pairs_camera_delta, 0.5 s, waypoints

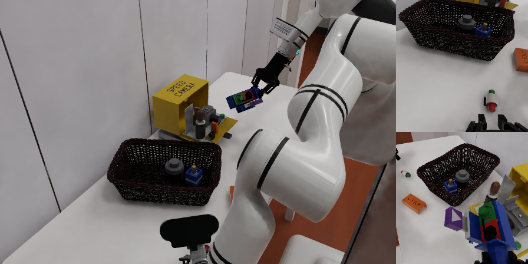R 186 -127 1113, -57 79 21, -55 -56 63, 28. L 6 274 778, -2 15 99, 99 -13 4, 23. Camera 731, 0 -81 -58

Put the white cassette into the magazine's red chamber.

R: position x=+0 y=+0 z=+0 grip=-28 | L: position x=+9 y=+15 z=+12 rotation rx=-0.3 ry=+3.3 rz=+9.0 grip=-1
